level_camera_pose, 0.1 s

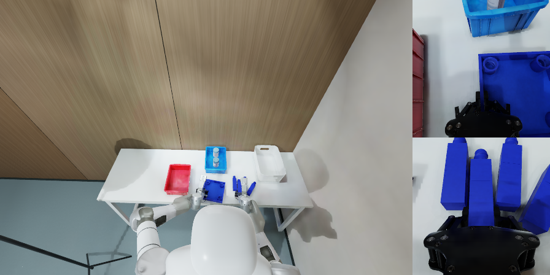R 241 1251 623, 5 71 70, 100 0 -7, 31. L -34 1247 646, 15 71 69, 98 0 -21, 6. Camera 1269, -1 72 69, 100 1 0
R560813406505571570600500493031 L491812412515571569598500479006

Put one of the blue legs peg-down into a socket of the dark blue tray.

R560812406505571570600499493000 L491812412515571569598500479000
